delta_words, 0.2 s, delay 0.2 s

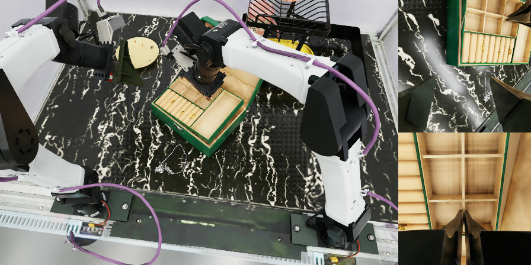R 21 587 441, -17 93 31, 64 -13 75, 3. L -182 532 451, 72 63 30, 67 -51 -54, 76. Camera 679, 0 88 48, 100 0 0

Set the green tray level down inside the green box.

R right 3 down 16 near 2 tipnear 1 ccw 1 tipleft 2 close 3 L right 0 tipaway 0 open 1
